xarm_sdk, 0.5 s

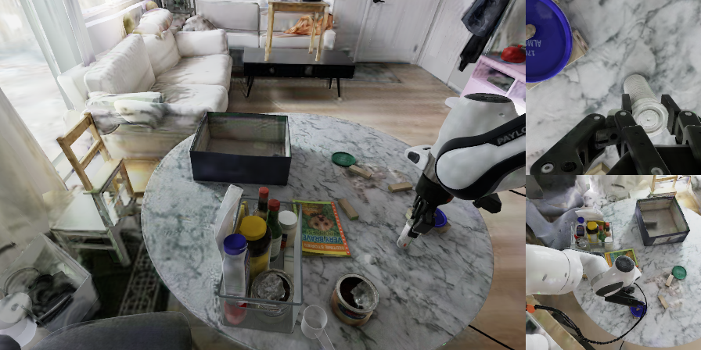R 476 -149 71, -2 0 -100, -47 88 1, 34. Camera 369 454 597, 59 -51 -63, -63 -78 5
arm.set_servo_cartesian([475.7, -149.4, 71.4, 179.5, -0.8, -151.8])
arm.set_gripper_position(326)

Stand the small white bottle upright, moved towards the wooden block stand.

arm.set_servo_cartesian([474.3, -149.7, 68.4, 179.8, -0.2, -151.9])
arm.set_gripper_position(0)
